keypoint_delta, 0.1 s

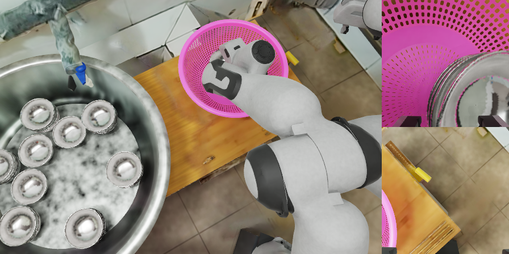R 483 653 476, 2 100 1, 97 -1 -25, 78. L 153 906 485, -16 95 28, -46 -32 83, 44. Camera 995, 0 96 29, 100 0 0

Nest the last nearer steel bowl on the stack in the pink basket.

R500500500 L486429479499498502504501495
